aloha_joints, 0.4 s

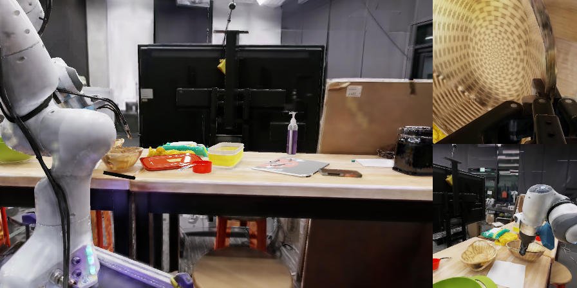R joints 13 -34 36 -158 -9 137 17, 318 232 52, 38 -22 -90, -48 78 -39, 4. Camera -390 -577 229, 89 43 -14, 44 -90 2
[0.233, -0.588, 0.624, -2.764, -0.157, 2.396, 0.303, 0.05]

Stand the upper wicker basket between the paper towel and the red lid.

[0.217, -0.558, 0.650, -2.752, -0.193, 2.415, 0.334, 0.34]
